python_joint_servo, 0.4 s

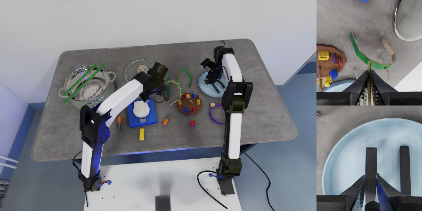R joints -5 140 132 -74 -6 -47, 502 -335 48, 8 7 -99, 67 -74 0, 13. L joints -43 120 110 -45 -9 -152, 416 -42 157, 49 -27 -83, 83 44 35, 3. Camera -118 -3 891, 50 -2 -87, -7 -100 -2
right.servo_j([-0.088, 2.452, 2.303, -1.299, -0.098, -0.822])
right.gripper.move(0.013)
left.servo_j([-0.751, 2.087, 1.919, -0.793, -0.151, -2.658])
left.gripper.move(0.003)

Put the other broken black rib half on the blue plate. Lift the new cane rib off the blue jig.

right.servo_j([-0.087, 2.450, 2.309, -1.308, -0.084, -0.807])
right.gripper.move(0.000)
left.servo_j([-0.754, 2.087, 1.906, -0.776, -0.133, -2.667])
left.gripper.move(0.000)
